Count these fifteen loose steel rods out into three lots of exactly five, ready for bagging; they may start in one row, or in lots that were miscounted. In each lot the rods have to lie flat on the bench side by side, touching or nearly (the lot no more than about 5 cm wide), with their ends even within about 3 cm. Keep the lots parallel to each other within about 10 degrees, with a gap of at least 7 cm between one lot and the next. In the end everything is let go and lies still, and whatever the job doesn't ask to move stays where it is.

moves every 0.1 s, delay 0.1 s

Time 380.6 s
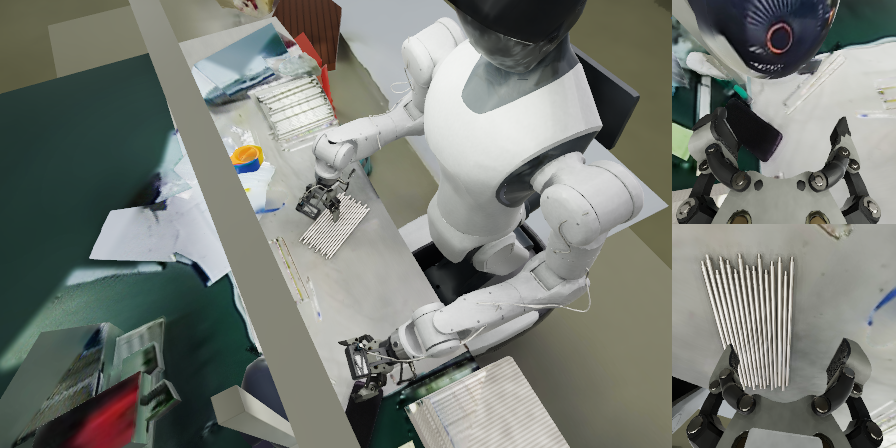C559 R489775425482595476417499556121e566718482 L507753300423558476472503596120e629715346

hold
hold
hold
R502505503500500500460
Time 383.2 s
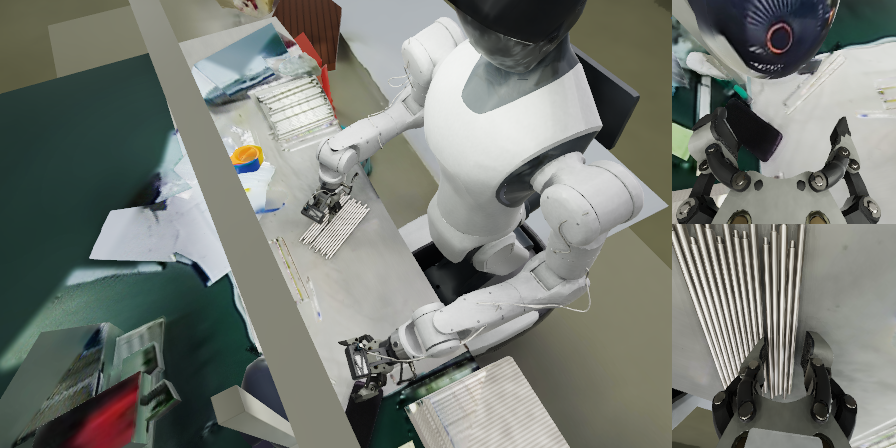C559 R491783428483596477417499556046e565715488 L507753300423558476472503596120e629715346

hold
hold
hold
hold
R500499500500501500478
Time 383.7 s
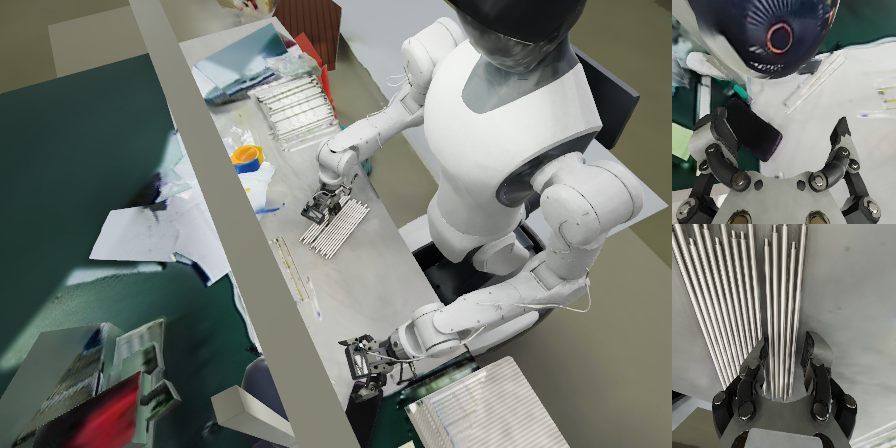C559 R491784427484596477417499555046e564715489 L507753300423558476472503596120e629715346

R500498500500501501478
R499498501500500501487
R500498500500500500490
R499497500500500500490
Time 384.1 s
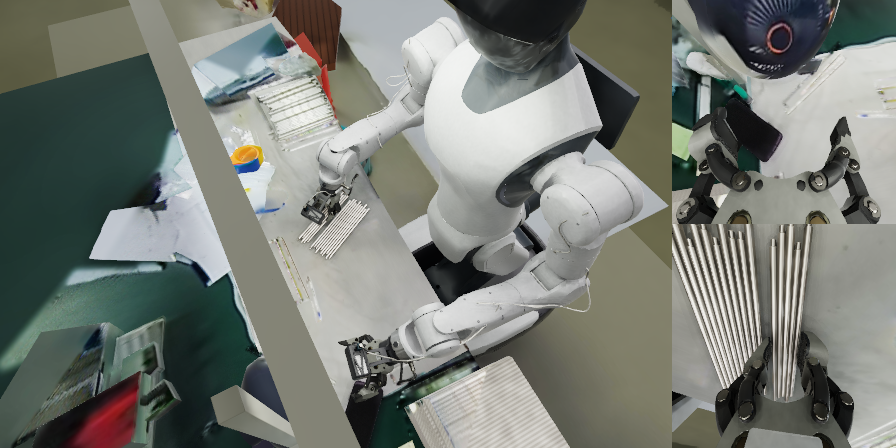C559 R491784428483596477417499556035e564715489 L507753300423558476472503596120e629715346

R498497500500500500490e494497507
R497496501e493497508
R496495502
R497496500
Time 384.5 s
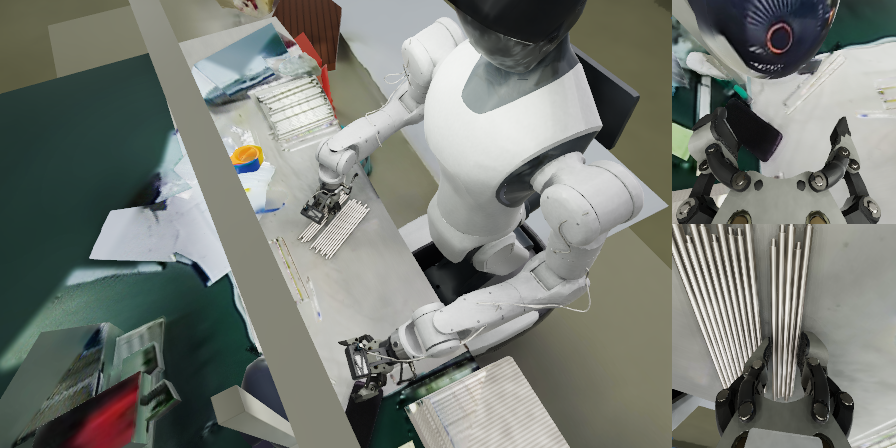C559 R491783428484596478417499556035e562714491 L507753300423558476472503596120e629715346

R497496499
R497497499
R498497499
R498497499
R498497499
R498498500
hold
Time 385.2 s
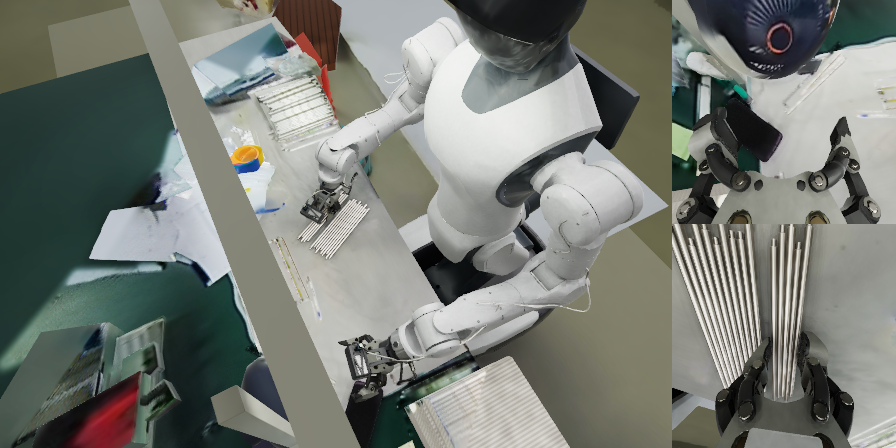C559 R491783428484596477417499556035e562714491 L507753300423558476472503596120e629715346

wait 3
R494499504
R487498508
R483502512500499500490
R484505512
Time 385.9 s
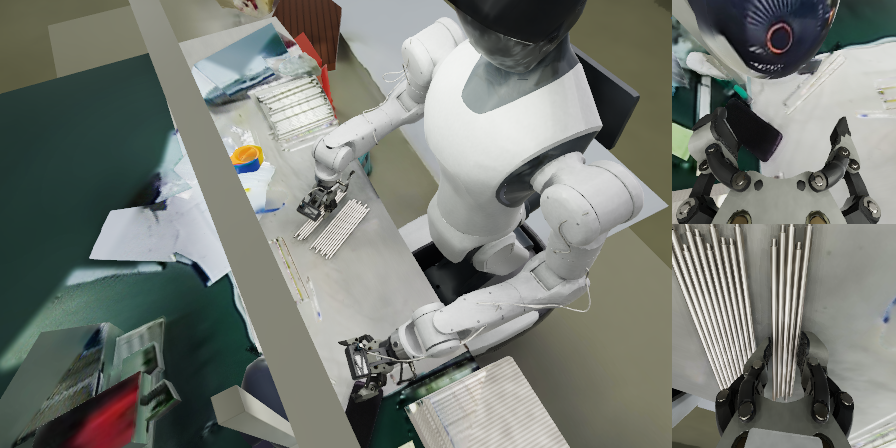C559 R487782430484596476417499555035e560714492 L507753300423558476472503596120e629715346

R490505508
R496503503e493496507
R500502501e495496506
R501502502
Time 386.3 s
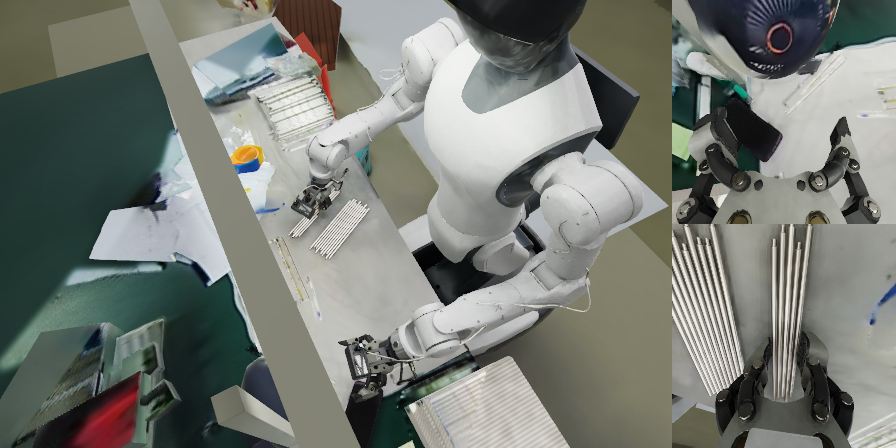C559 R484783432483596476417499555035e557713493 L507753300423558476472503596120e629715346

R502502501501500500514
R502502500501500500509
R502502500500499500505
R502502500
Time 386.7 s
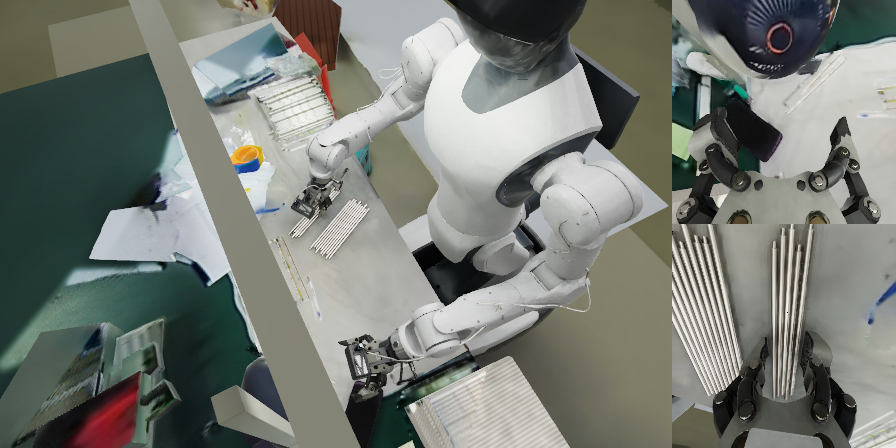C559 R483783432483596476417499555044e557713493 L507753300423558476472503596120e629715346

R502502501
R501501501
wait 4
R501494501
R501488500
R504487496
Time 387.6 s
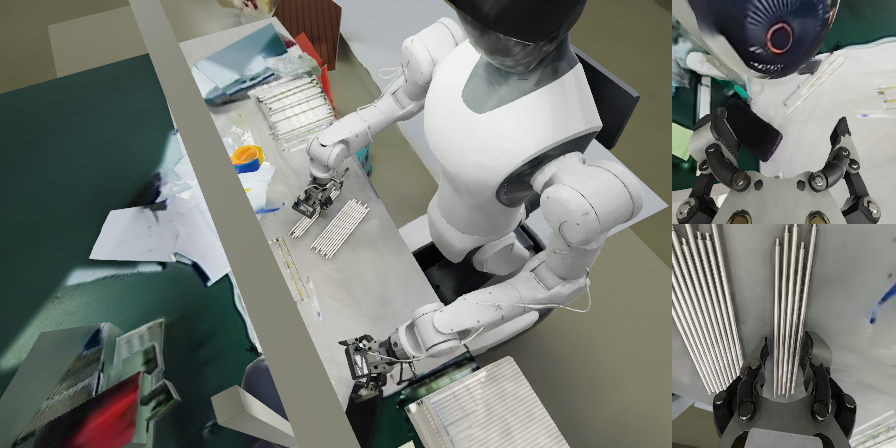C559 R484782432484596477416499554044e557713494 L507753300423558476472503596120e629715346

R508489493
R518492488500501500500e504497505
R524493483e506497505
R517496489
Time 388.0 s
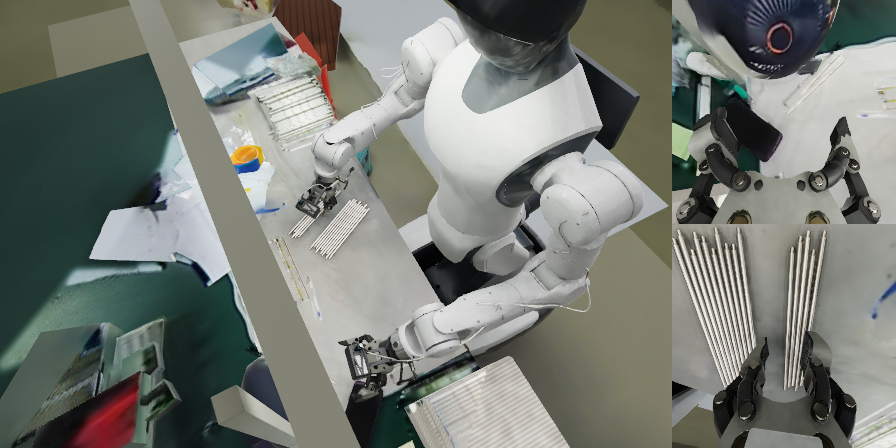C559 R489778429483596477417499556044e559712495 L507753300423558476472503596120e629715346

R514500490
R515502489500501500500
R518502487
R511500492e500498504
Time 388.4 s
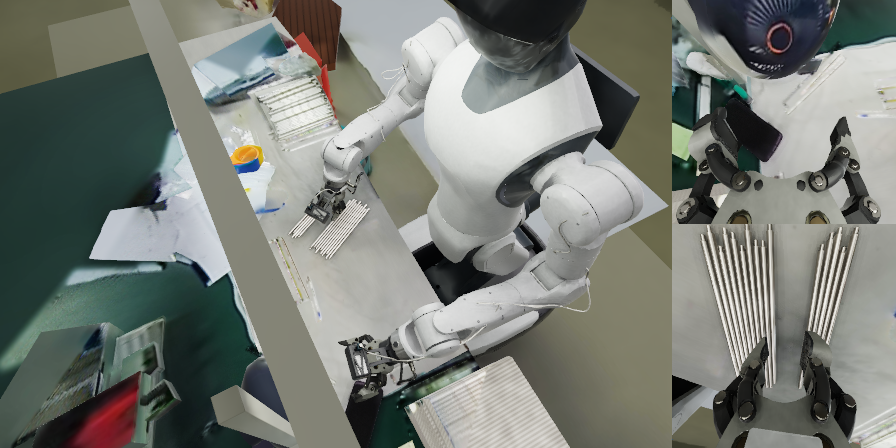C559 R495778425483596478417498556044e561712495 L507753300423558476472503596120e629715346

R509501493e497497506
R507501495
R507501494
R504500496
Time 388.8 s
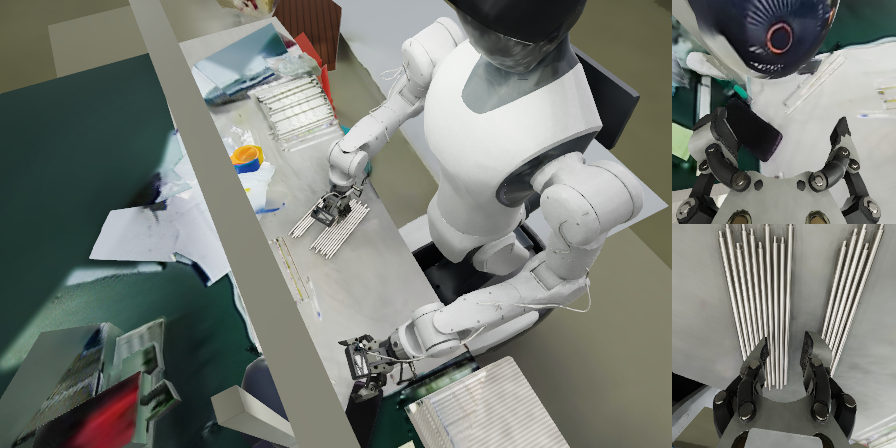C559 R499779423483596477417499556044e561712496 L507753300423558476472503596120e629715346

R502503497
R500505498
R500506499e495498503
R500505499e494498504
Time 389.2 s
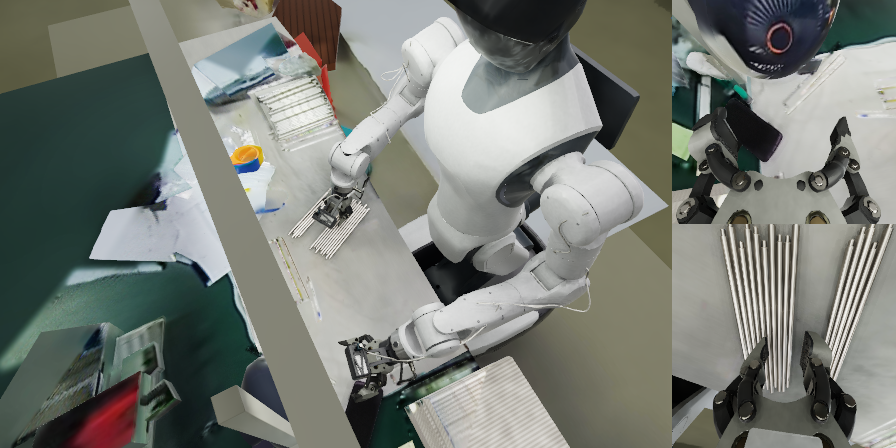C559 R500781422483596477417499556044e561712496 L507753300423558476472503596120e629715346

R499504500
R499502499
hold
hold
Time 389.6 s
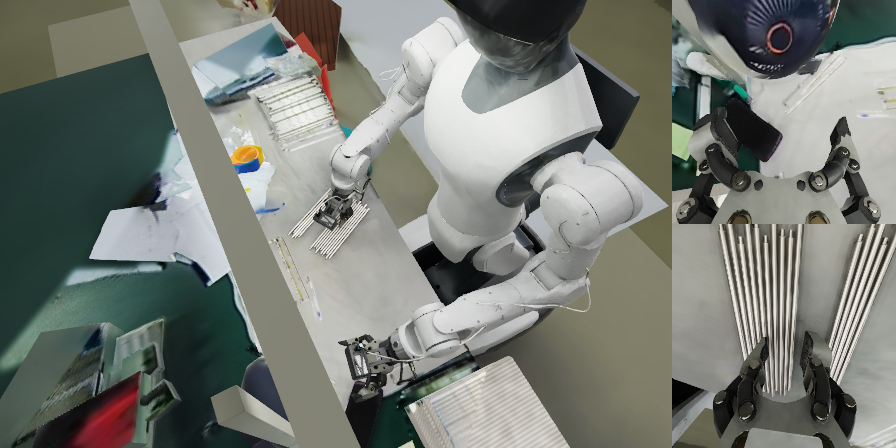C559 R501782422483596477417499556044e560711497 L507753300423558476472503596120e629715346

hold
hold
hold
hold
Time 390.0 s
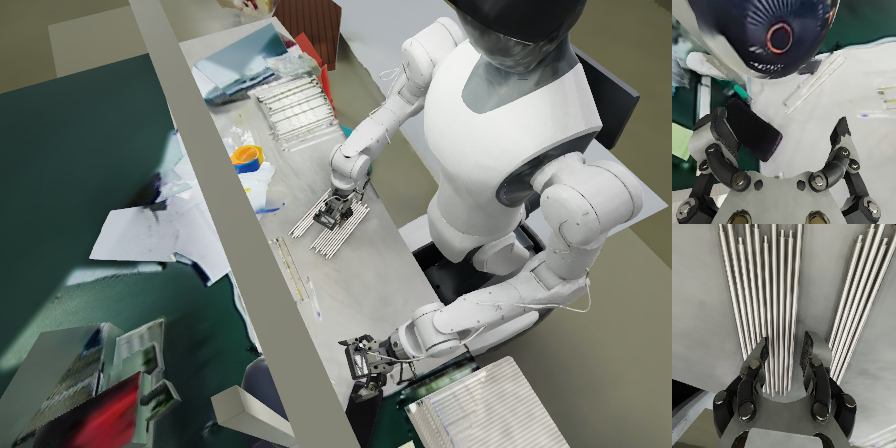C559 R500782422483596477417499556044e560711497 L507753300423558476472503596120e629715346

hold
hold
hold
hold
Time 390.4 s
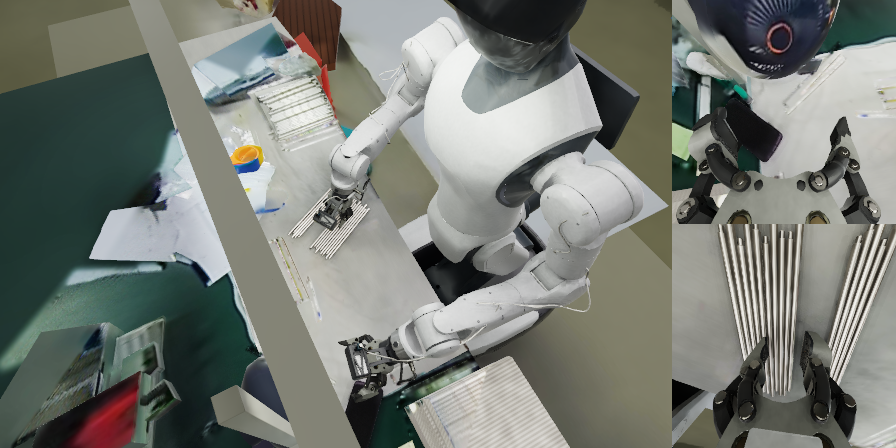C559 R500782422483596477417499556044e560711497 L507753300423558476472503596120e629715346

hold
hold
hold
hold
R499501499
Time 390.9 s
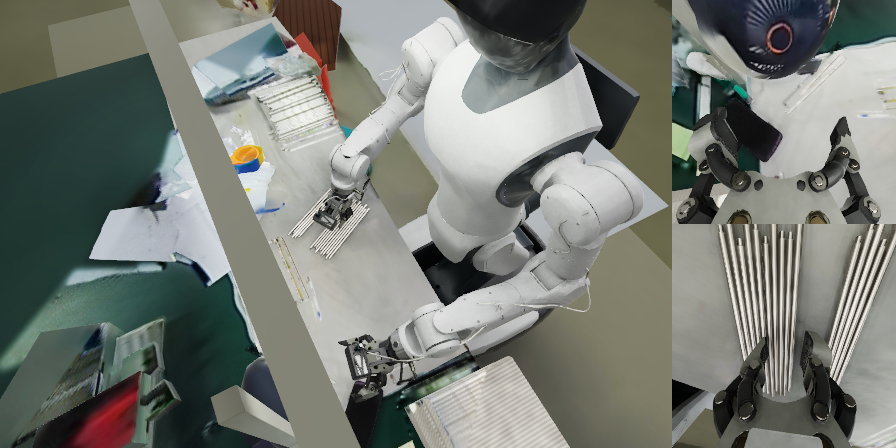C559 R500782422483596477417499556044e560711496 L507753300423558476472503596120e629715346

R498503499
R499504499
R499505499
R500502499500501500480
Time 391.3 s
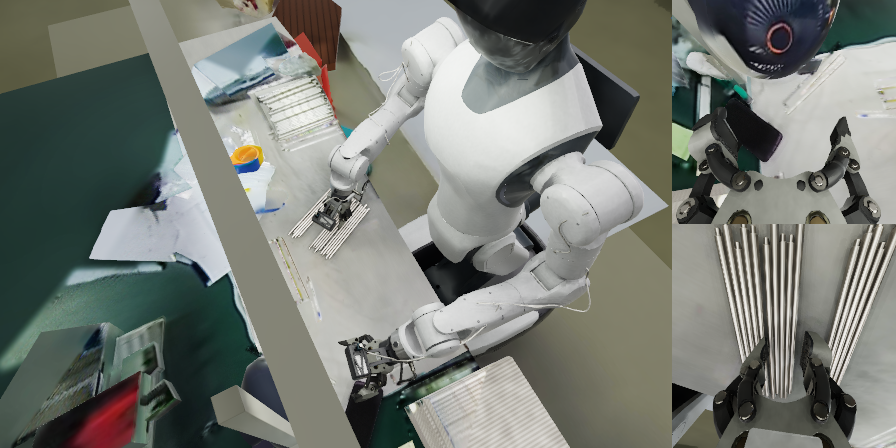C559 R499783422483596477417499556044e560712496 L507753300423558476472503596120e629715346

R501499499500500500480
R500498500500500500489
R500498500500500500490
R500498500500500500490e494497505
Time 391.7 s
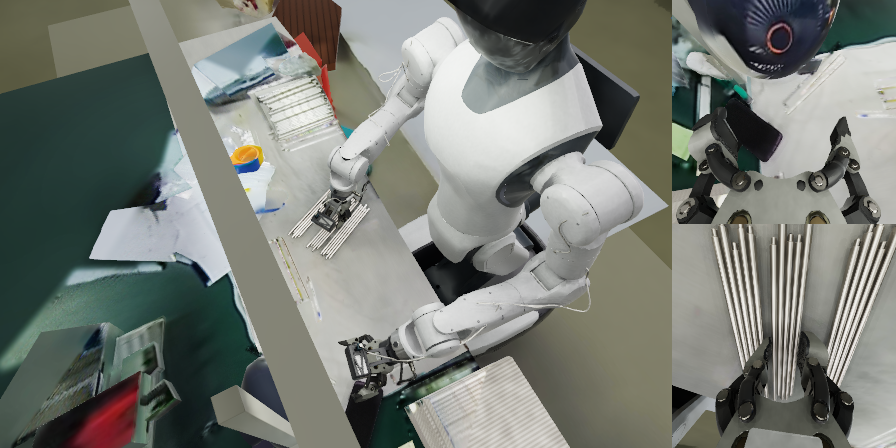C559 R499783421483596477418498557035e559712496 L507753300423558476472503596120e629715346

R500497500499500500490e493496506
R498492501
R498487500
R498490500
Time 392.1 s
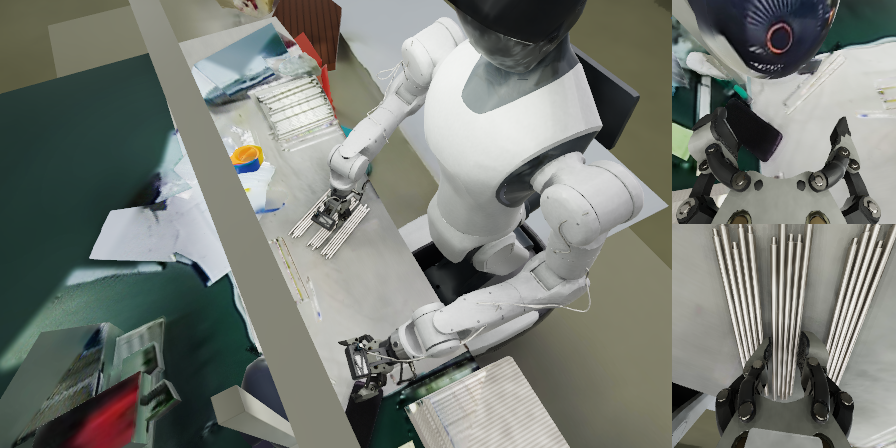C559 R499782422483596477418499557035e558711497 L507753300423558476472503596120e629715346

R499495499
R500498500
R500498499
R500497499
R500498499
